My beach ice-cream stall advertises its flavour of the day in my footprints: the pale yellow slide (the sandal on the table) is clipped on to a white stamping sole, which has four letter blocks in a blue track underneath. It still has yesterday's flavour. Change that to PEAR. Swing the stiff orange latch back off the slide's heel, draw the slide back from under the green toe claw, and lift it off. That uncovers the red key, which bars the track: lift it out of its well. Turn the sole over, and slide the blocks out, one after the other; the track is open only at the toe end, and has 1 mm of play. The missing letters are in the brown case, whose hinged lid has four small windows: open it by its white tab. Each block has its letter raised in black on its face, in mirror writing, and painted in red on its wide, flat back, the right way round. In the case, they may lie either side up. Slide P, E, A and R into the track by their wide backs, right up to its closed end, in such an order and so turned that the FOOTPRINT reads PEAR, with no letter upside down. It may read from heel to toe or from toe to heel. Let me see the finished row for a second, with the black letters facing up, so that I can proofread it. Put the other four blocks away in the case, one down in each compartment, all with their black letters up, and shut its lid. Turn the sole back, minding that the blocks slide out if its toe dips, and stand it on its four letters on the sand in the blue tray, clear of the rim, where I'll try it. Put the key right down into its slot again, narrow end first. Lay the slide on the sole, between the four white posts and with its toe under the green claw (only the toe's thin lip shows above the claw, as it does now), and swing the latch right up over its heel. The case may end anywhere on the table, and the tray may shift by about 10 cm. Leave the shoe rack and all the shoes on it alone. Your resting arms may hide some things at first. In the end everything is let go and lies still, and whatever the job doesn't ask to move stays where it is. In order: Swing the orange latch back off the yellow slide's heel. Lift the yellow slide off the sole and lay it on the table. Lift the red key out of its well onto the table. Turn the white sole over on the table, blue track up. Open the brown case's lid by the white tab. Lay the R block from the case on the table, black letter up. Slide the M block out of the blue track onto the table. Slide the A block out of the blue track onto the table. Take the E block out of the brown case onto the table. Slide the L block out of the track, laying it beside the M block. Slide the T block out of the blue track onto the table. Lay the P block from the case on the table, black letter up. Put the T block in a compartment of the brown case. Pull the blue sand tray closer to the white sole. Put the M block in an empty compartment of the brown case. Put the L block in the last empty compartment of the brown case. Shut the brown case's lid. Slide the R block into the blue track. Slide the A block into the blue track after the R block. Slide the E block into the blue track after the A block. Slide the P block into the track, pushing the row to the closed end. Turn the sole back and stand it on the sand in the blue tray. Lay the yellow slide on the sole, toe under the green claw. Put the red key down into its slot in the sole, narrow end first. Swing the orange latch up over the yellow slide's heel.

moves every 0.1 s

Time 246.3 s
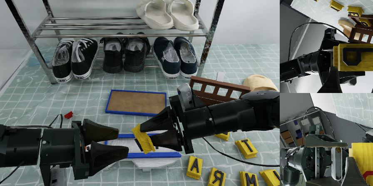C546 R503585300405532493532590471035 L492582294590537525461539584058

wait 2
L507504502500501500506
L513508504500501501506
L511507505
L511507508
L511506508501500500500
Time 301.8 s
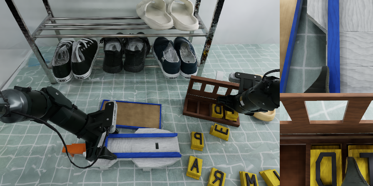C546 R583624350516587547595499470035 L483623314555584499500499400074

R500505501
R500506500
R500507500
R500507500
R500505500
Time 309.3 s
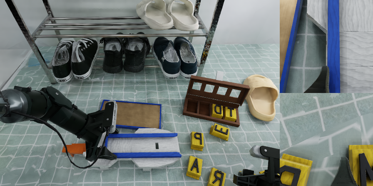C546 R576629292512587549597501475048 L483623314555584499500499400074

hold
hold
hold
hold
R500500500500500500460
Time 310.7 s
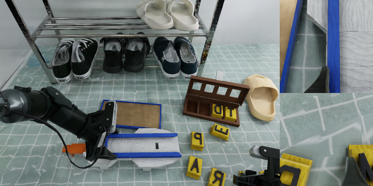C546 R576629292512587549597500476035 L483623314555584499500499400074

R498464503
R498465510
R498476514
R495488526
R490493535500501501490
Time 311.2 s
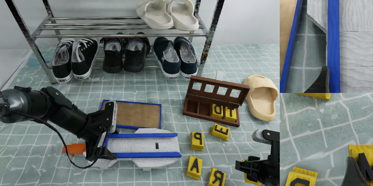C546 R576620297514587548596499474035 L483623314555584499500499400074

R486495540
R485494544
R486494546502499501490
R487494544
R487494545
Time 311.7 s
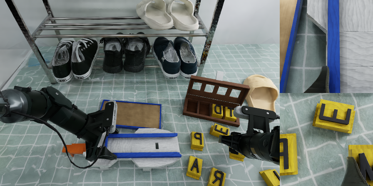C546 R572620314515588546596498472035 L483623314555584499500499400074

R487494545503500501490
R487494544503500501490
R488494544
R488493545
R489493544502500501490
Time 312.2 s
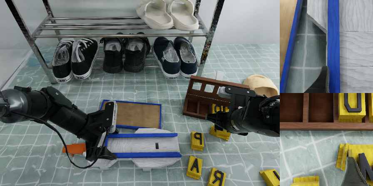C546 R567620332515587547596498472035 L483623314555584499500499400074

R488493543
R488493544502502502490
R489493542
R491494538
R494495531
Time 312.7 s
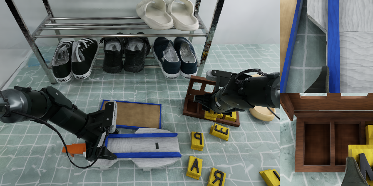C546 R562619348514587548596500471035 L483623314555584499500499400074

R495495526
R497495520
R499498515
R501501511
R501502509
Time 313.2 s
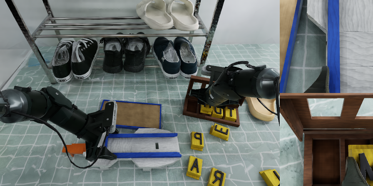C546 R561621354515587547596500471035 L483623314555584499500499400074

R501500508
R501500507
R501500507
R501501507
R500499507503501501490
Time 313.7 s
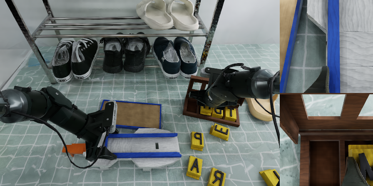C546 R562624355516587546596498471035 L483623314555584499500499400074

R500497506
R500496504
R499495503
R499495503
R499495503
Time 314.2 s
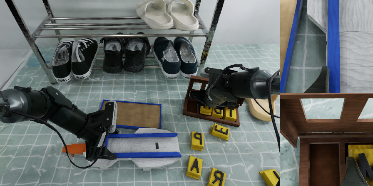C546 R562624356516587547595499470035 L483623314555584499500499400074

R499496503
R500496502
R500496502
R500496502
R500497501
R500497501
R500497501
R500497501
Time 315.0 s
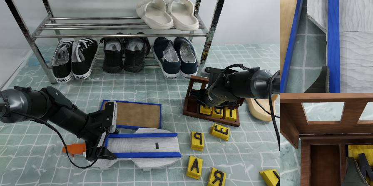C546 R562624356516587547595499470035 L483623314555584499500499400074

R500498501
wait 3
R499502500
R498503501499499500490
R498503501
R498503500
R499507498
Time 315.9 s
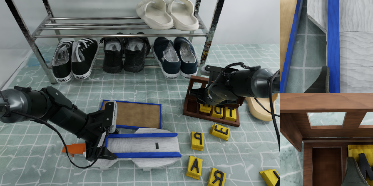C546 R562623357515586548595500470035 L483623314555584499500499400074

R499510498
R499512498
R500513497
R501516496
R501517495497500499490
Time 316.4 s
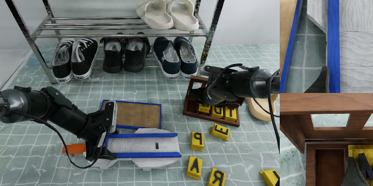C546 R561624358514586549596501471035 L483623314555584499500499400074

R501516495497500499490
R501514495497500499490
R502512495497500499490
R502511495497500498490
R502511495497500498490
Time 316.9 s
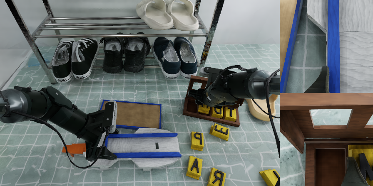C546 R561625358514586549596501471035 L483623314555584499500499400074

R502511495497500499490
R501509495
R501508496
R501507496
R501507496
R501506496
R501506496
R501506496
R501506497
R501505497
R501505497
R501505497
R501505497
R501504497
R501505497
R501505497
R501504497
R501505497
R501499496
R501494496499500499490
R501492496
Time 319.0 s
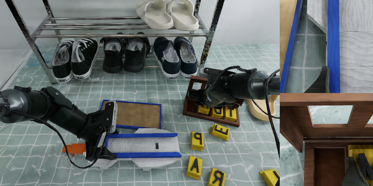C546 R561626358514586549596501471035 L483623314555584499500499400074

R501490497500500499490
R502490497
R502490498
R502490498
R502490498
R503490498
R502490498
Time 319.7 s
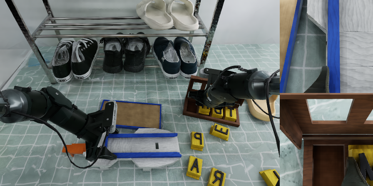C546 R561626357514587548596500471035 L483623314555584499500499400074

R502491500
R500491503
R498491504503499501490
R497492505503499501490
R497493505503499501490
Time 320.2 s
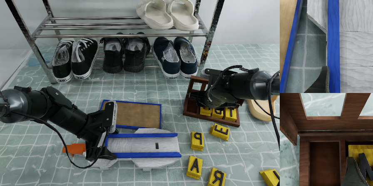C546 R562625355516587546595498470035 L483623314555584499500499400074

R497495505
R497495505
R498496504
R499497503
R499498503
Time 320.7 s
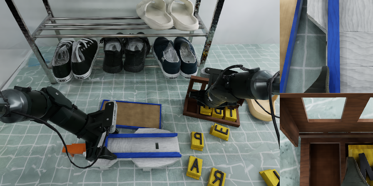C546 R562624356516587547596498471035 L483623314555584499500499400074

R499499502
R499499502
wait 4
R500503499
R500506499
R500505499
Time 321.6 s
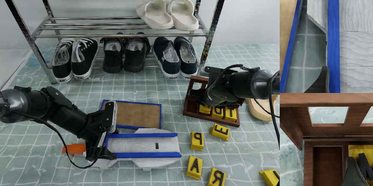C546 R562623357515586549596500471035 L483623314555584499500499400074

R501506498
R502508497
R502510497
R502512496
R502514496497500499490
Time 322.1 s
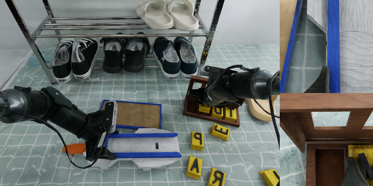C546 R561623358514585550596501471035 L483623314555584499500499400074

R502516496497500499490
R502517496497500499490
R503515496497500499490
R503513496497500498490
R503511496497500498490
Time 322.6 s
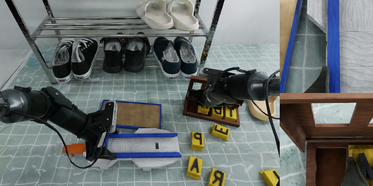C546 R561625358514585550596501471035 L483623314555584499500499400074

R504510495497501498490
R504510495497501498490
R504510495497501498490
R503510495
R503509496
R503509496
R502508496
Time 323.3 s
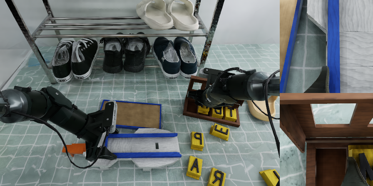C546 R561626358514585550596501471035 L483623314555584499500499400074

R502508497
R502507497
R502507496
R502507497
R502507496
R502507497
R502507497
R502507497
R502507497
R502505497
R502503497
R503502497
R503501497
R503499498
R504498498
